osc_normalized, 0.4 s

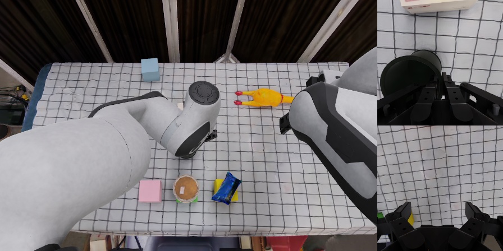R 436 -343 253, -1 2 -100, -16 -99 -2, 85. L 461 -60 95, -2 0 -100, 4 -100 0, 6. Camera 223 -22 838, 37 -1 -93, 0 -100 1

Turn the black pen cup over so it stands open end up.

[0.000, 0.000, 0.000, -0.001, -0.004, 0.000, -1.00, -0.001, -0.001, 0.001, -0.001, -0.004, -0.002, 1.00]
